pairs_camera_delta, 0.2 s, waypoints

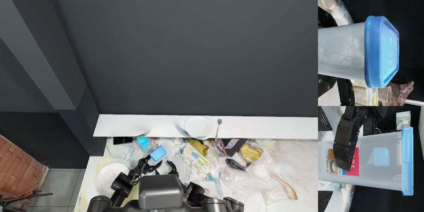R 9 445 1223, -58 -45 68, 80 -44 40, 103. L -4 399 1219, 72 -26 64, 63 62 -46, 66. Camera 1303, 3 -65 -76

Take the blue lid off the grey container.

R: position x=+29 y=-6 z=-38 rotation rx=-1.3 ry=-3.0 rz=-7.7 | L: position x=+1 y=+5 z=-5 rotation rx=+0.0 ry=+2.3 rz=+1.8 grip=-41
